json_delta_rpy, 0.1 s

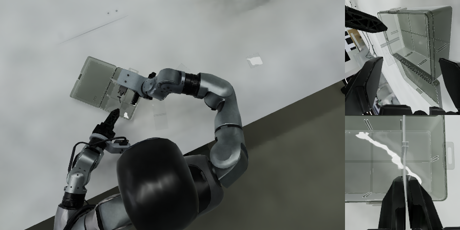R 316 7 68, 39 40 -83, 71 -71 -1, 2. L 248 104 87, 61 -56 -56, -23 56 -80, 64. Camera 94 -35 846, 11 -5 -99, -39 -92 0

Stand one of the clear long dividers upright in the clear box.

{"right": {"position": {"x": -0.7, "y": 0.4, "z": -1.6}, "grip": 0.00}}
